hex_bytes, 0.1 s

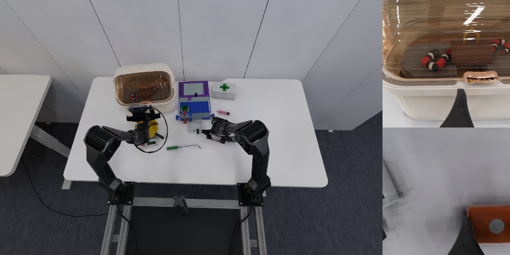R 127 1062 474, 8 97 24, 94 0 -33, 51. L -259 910 581, -11 35 93, 99 1 12, 57. Camera 1079, -1 89 45, 100 2 0

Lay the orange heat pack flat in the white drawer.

8267DA78A8098077E6E4A8008008008008008006A5
